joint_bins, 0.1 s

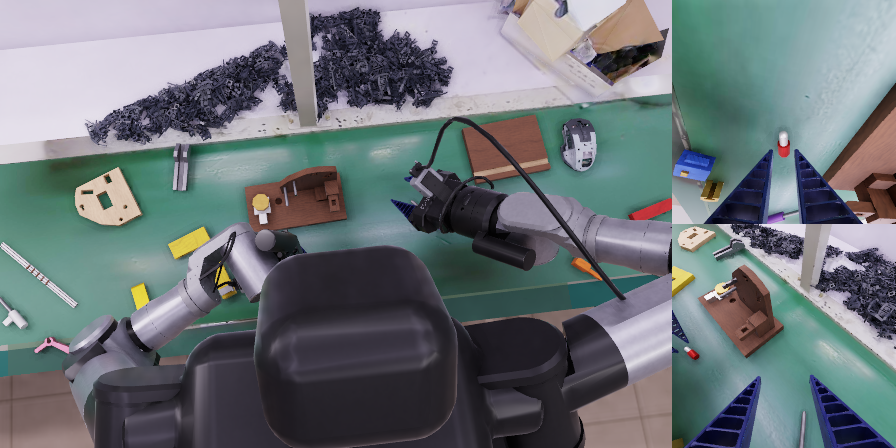R joints -48 -86 85 -122 21 8 -5, 338 -171 136, 48 61 -63, 78 -62 0, 51. L joints -21 32 -49 -118 33 81 -77, 234 34 33, 8 -25 -97, 97 26 1, 23. Camera 82 -11 1159, 20 -2 -98, -11 -99 0

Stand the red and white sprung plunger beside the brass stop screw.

128 128 128 128 128 128 128 124 128 127 127 130 127 126 129 57
